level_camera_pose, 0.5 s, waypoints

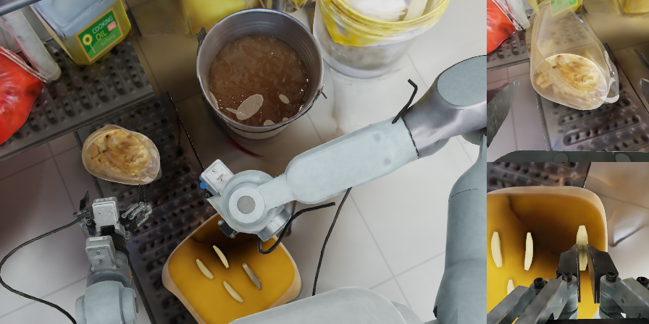R -10 1187 197, -7 100 7, 72 0 69, 9. L -260 1192 264, -12 55 83, 99 1 14, 101. Camera 1437, 0 97 26, 100 0 0
R497797299493600507572500569009 L435798316488555583599501514101

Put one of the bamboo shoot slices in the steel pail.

R503789343480596518570501572000
